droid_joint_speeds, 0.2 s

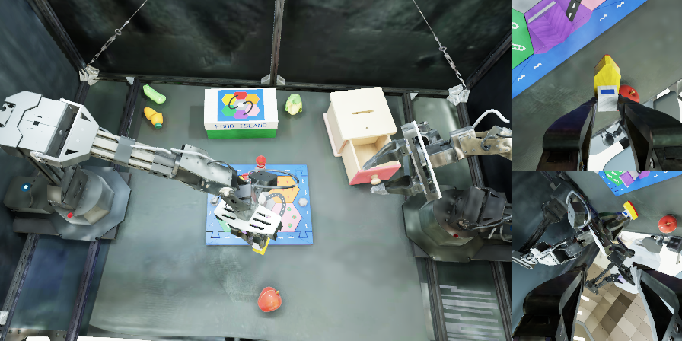R joints -27 -55 52 42 47 84, 2 -201 279, -14 84 -52, -63 -48 -61, 45. L joints -5 12 13 -20 47 -61, -101 17 107, -27 -29 -92, -35 -86 38, 19. Camera -271 19 890, 41 1 -91, 5 -100 1

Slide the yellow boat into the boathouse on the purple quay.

[0.00, 0.00, 0.00, 0.00, 0.00, 0.00, 0.24, 0.07, 0.26, -0.18, -0.10, 0.26, -0.46, 1.00]
